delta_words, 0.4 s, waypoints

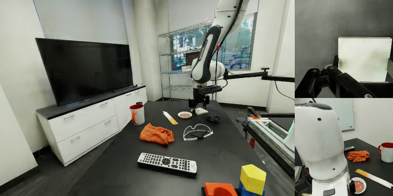R 308 354 736, 0 100 0, -96 0 -28, 77. Camera 360, -4 28 96, 99 12 0

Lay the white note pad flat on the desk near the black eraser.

R left 9 up 60 near 15 ccw 1 close 40
